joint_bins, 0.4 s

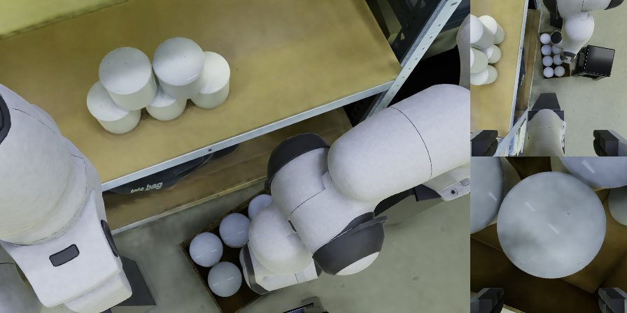R joints 16 95 8 -96 102 175 -4, -47 -125 113, -20 -19 -96, 67 -74 1, 78. L joints -2 -75 -3 -158 -1 83 43, 8 211 905, 2 1 -100, -99 -13 -2, 78. Camera -130 93 1409, 28 -10 -95, -34 -94 0

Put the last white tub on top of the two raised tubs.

129 135 127 135 119 127 137 254 128 128 128 128 128 128 128 255
